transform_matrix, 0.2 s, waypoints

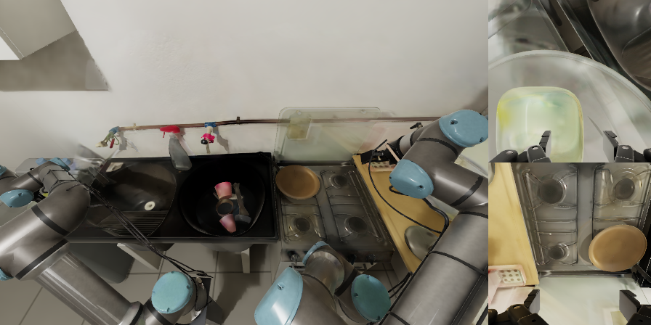R 369 -372 441, 49 -3 -87, 2 100 -2, 87. L 375 1084 113, 15 16 -98, -48 -85 -22, 61. Camera -106 58 970, 66 4 -75, 3 -100 -2
right matrix: -0.872 0.021 0.489 0.369 0.008 1.000 -0.029 -0.372 -0.489 -0.021 -0.872 0.441; gripper: 0.087
left matrix: 0.864 -0.481 0.150 0.375 -0.501 -0.850 0.164 1.084 0.049 -0.216 -0.975 0.113; gripper: 0.061

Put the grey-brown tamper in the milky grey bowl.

left matrix: 0.862 -0.484 0.151 0.376 -0.504 -0.848 0.164 1.082 0.049 -0.218 -0.975 0.114; gripper: 0.060
